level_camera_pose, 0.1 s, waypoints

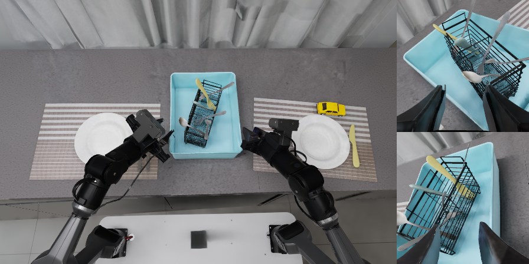R 170 739 295, -39 52 76, 89 44 16, 35. L -81 734 304, 53 53 66, 67 21 -71, 35. Camera 958, 2 93 37, 100 -2 0
R542685324461552576589544516035 L480683326553553566567521429035

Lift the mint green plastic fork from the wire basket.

R542685324460551576588544516034 L483684329560558555559515420034
